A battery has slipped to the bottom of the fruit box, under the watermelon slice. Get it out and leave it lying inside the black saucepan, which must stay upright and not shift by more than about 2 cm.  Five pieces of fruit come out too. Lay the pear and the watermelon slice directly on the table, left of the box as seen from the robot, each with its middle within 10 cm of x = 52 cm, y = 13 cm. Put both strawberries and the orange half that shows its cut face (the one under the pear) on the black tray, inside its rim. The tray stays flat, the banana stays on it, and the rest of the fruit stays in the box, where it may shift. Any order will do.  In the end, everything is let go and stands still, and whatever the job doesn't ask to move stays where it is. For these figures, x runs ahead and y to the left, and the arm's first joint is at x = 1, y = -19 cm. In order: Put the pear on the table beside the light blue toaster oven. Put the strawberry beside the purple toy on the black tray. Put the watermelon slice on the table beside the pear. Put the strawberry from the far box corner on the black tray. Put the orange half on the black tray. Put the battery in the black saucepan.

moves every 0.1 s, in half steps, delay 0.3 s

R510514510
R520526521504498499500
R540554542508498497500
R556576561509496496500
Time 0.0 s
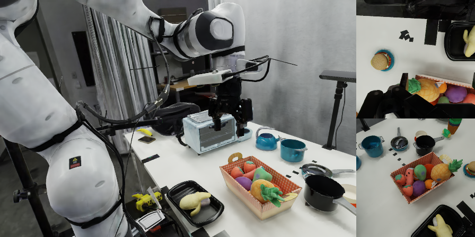C519 R529564380490598481447511584088e436466334

R569598577511496496500
R577612588514496498500
R584616595514498498500
R587616600514498499500
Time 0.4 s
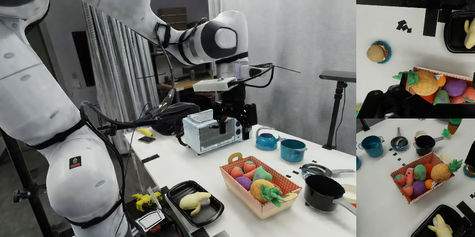C519 R534571385494599484446510584088e441465337

R589616602514498498500
R592616603516496497500
R584606595514496498500
R577596588514498499500
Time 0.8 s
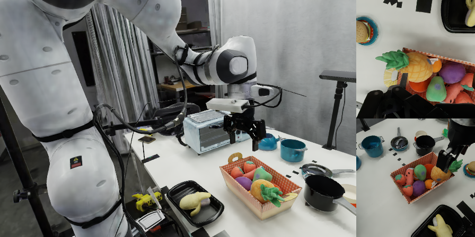C519 R546587396497600490444506583088e457467345

R561574570510498500500
R547554557508498501500
R529530537506498501500
R517512525
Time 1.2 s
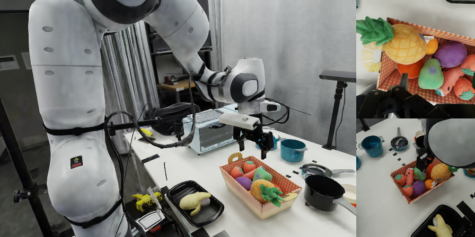C519 R557603408500600496443503582088e473473354

R507502517
R502498512
R500498510
R497498509
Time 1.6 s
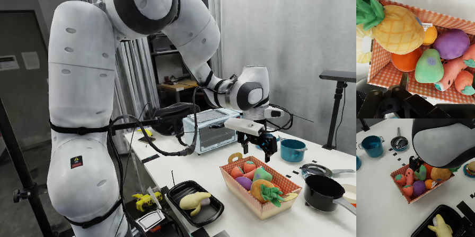C519 R561609413500600498443502582088e480477358

R499500508
R499500504
hold
hold
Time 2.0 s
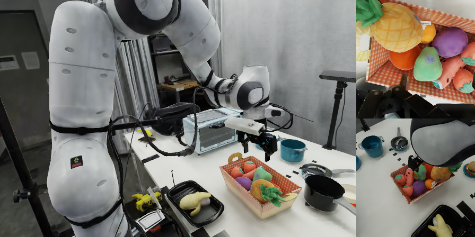C519 R562608414500600499443501582088e480477358

hold
hold
hold
hold
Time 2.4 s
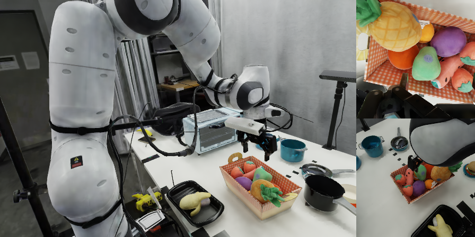C519 R562608414500600500442500582088e480477359

R509520506492492501500
R519540513484484501500
R529574517474476503500
R538600518466472502500
R536608506472480501500
R532608496481490497500
R526586485487498496500
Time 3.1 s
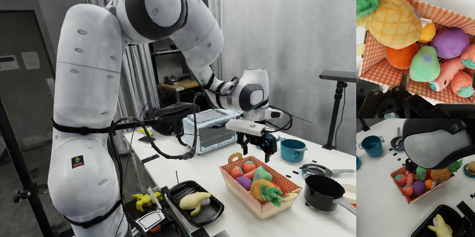C519 R562613416499600494436503577088e484481362

R523562482491500494500
R521544484493502493500
R518534487495502493500
R514522489497502492500
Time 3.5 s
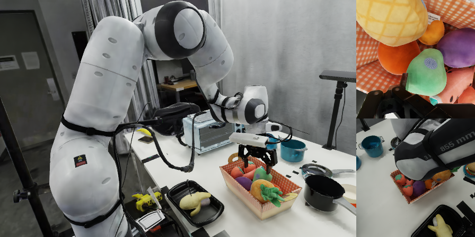C519 R564629417497599487430507571088e492490369

R513514492497502492500
R513506492495502493500
R511500492495502493500
R511500492495502493500
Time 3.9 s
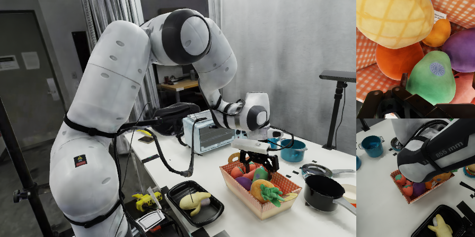C519 R565634416497599486430507571088e495493370

R511500492495502493500
R509500492497502494500
R505500495
hold
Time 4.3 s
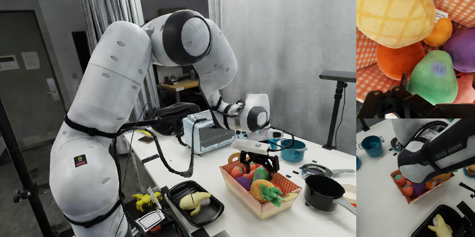C519 R566634416498599486431509572088e495494370

hold
hold
hold
hold
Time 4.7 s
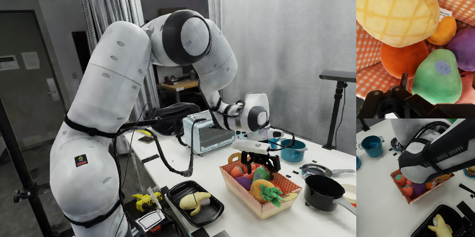C519 R567634415499599485431511572088e495494371

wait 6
R498500498500498500460
R498500498500498500460
R498500500500498500460
R500500500500500500460
R498500500500500500460
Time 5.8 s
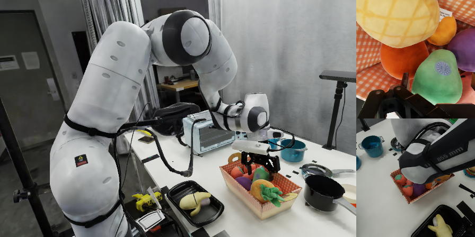C519 R567635415500599485431511572081e495494371

R498500498500500500460
R498502498498500500460
R498502498498500500460
R498476502498500500460
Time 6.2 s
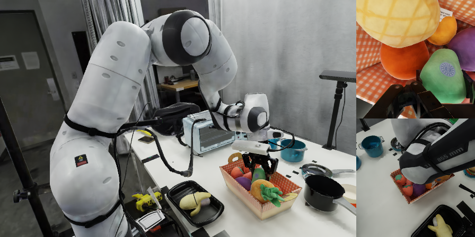C519 R567635415500599485431511572053e495494371

R497450507
R498414511
R496386513
R487352521
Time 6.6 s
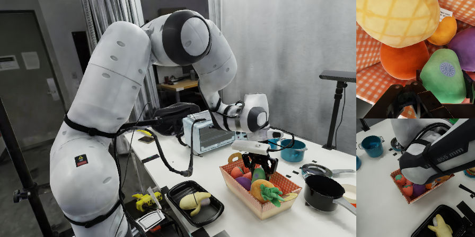C519 R567634416500599485431511572053e494493370

R476330527
R437348554501504508490
R401376581502508514490
R366430601501512518490
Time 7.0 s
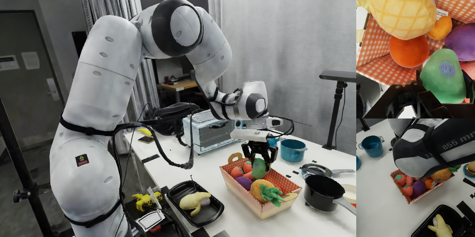C519 R567621417502599483431513571053e489488368

R350474612499512518490
R346504613499514518490
R345518611500514520490
R349520608500516520490
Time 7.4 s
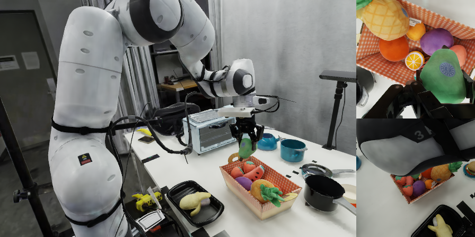C519 R555603428498599483432511572053e480481367

R351520610500516520490
R355526611500516520490
R358530615498516521490
R379556605498514521490
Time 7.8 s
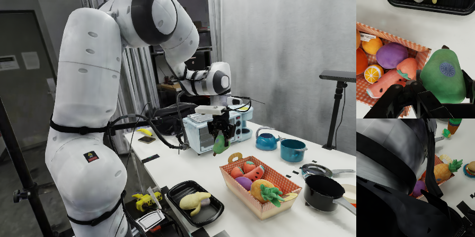C519 R531606445491598483435507575053e476481372

R399582593499512518490
R434610571499510514490
R461632556502510512490
R485628541502508510490
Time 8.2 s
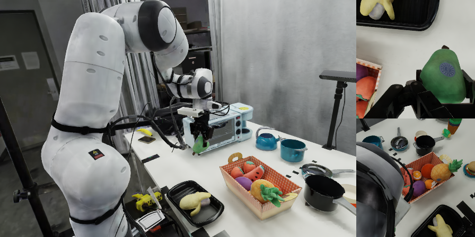C519 R510611458484597482438504578053e475484378

R498618533503508508490
R507588529503506506490
R511564528503506504490
R511544526
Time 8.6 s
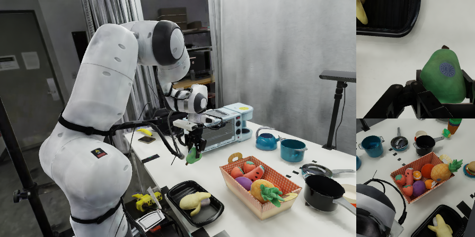C519 R502630463479596482439502579053e479493386

R511536525
R510524523
R510514521
R510506521
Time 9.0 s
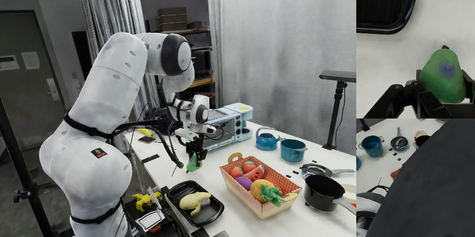C519 R502640464477596483440501580053e482500390

R509502519
R509500519
R509502517
R509502515
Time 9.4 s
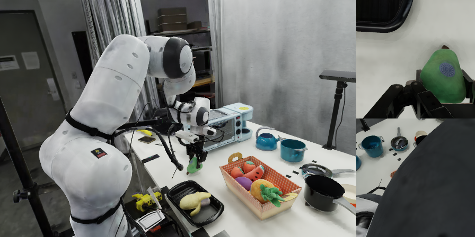C519 R502642464477596483441500581053e483501391

R504504509
R501502504
hold
R498498498
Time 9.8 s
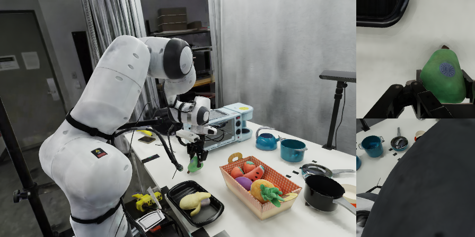C519 R503642466478596484441500581053e483502392

R497496496
R497496496
R497496496
R498496498
